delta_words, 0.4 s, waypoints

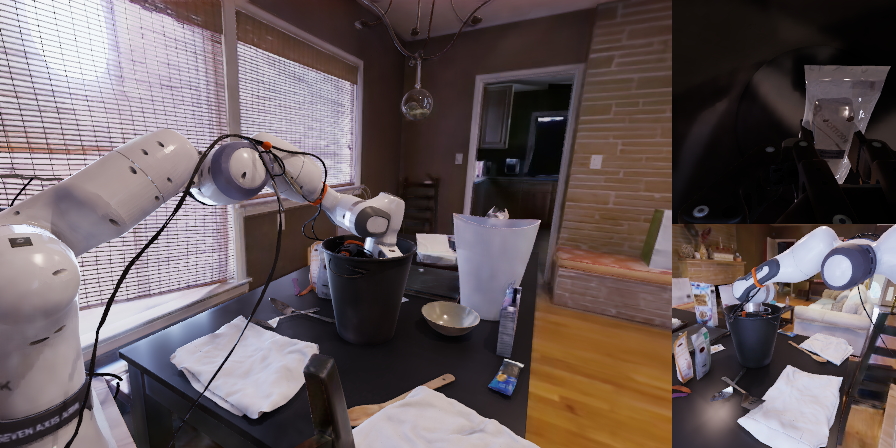R 86 447 923, -23 97 -1, 25 7 96, 28. Camera 524, 0 20 98, 100 -1 0

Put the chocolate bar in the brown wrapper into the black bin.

R left 2 up 5 near 1 tipaway 0 close 28
